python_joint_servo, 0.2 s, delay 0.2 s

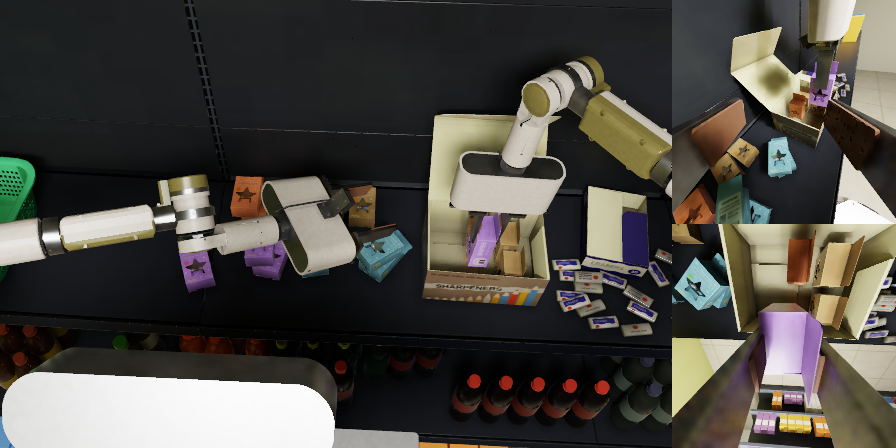R joints -5 56 -70 91 86 36, 545 -296 181, -4 5 -100, 1 -100 -5, 28. L joints 19 72 -88 145 -20 147, 541 -112 239, 49 -79 -37, -87 -48 -11, 75. Camera -61 -82 1083, 56 3 -83, 5 -100 0
right.servo_j([-0.080, 0.984, -1.228, 1.586, 1.506, 0.630])
right.gripper.move(0.028)
left.servo_j([0.329, 1.257, -1.539, 2.529, -0.347, 2.558])
left.gripper.move(0.075)

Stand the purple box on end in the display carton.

right.servo_j([-0.071, 0.962, -1.289, 1.507, 1.494, 0.720])
right.gripper.move(0.026)
left.gripper.move(0.073)
